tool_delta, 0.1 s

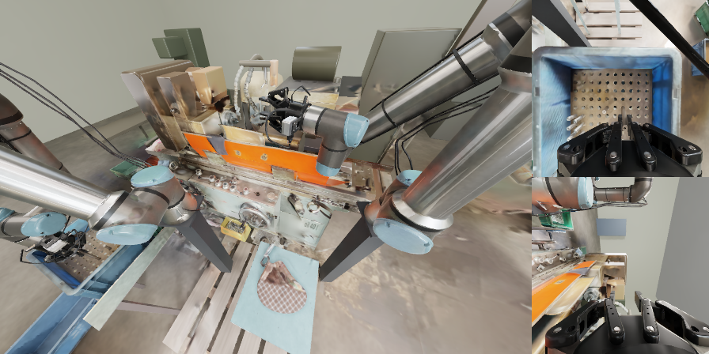R -16 193 539, -77 0 64, 0 -100 0, 44. L -874 697 235, 0 100 0, -37 0 -93, 12. Camera 881, -3 71 70, 100 4 0

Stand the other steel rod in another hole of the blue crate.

R500500500500500500499 L500500503500500500488
